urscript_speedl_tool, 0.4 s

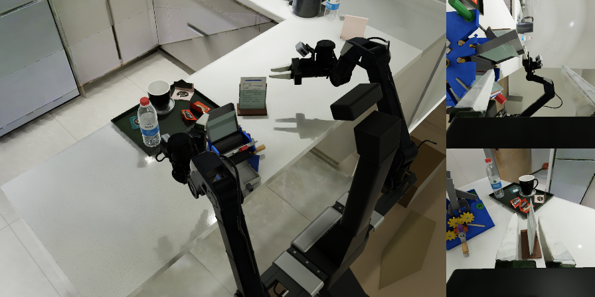R 178 958 1202, -99 11 3, 4 8 100, 28. L -56 897 850, 26 14 95, 5 -99 13, 98. Camera 1148, 0 75 66, 100 0 0

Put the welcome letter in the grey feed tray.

speedl(in_tool([0.006, 0.022, 0.000, 0.05, 0.04, -0.02]), a=5) # right
rq_move(180) # right
speedl(in_tool([0.000, 0.000, 0.000, 0.00, 0.00, 0.00]), a=5) # left
rq_move(0) # left
